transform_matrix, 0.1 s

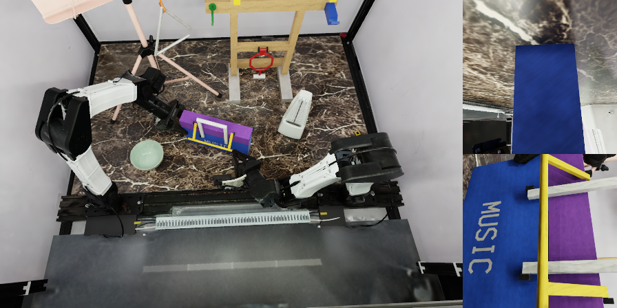R 123 -21 121, 85 50 -15, 21 -8 97, 15. L 254 143 82, -25 -69 -67, 94 -35 1, 41. Camera -189 -3 878, 38 -1 -92, -4 -100 -1
right matrix: -0.474 0.214 0.854 0.123 0.863 -0.080 0.499 -0.021 0.175 0.974 -0.146 0.121; gripper: 0.015
left matrix: 0.247 0.935 -0.255 0.254 0.626 -0.354 -0.695 0.143 -0.740 0.012 -0.673 0.082; gripper: 0.041

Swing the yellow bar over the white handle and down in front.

right matrix: -0.496 0.179 0.849 0.139 0.855 -0.068 0.514 -0.026 0.150 0.981 -0.119 0.107
left gripper: 0.000
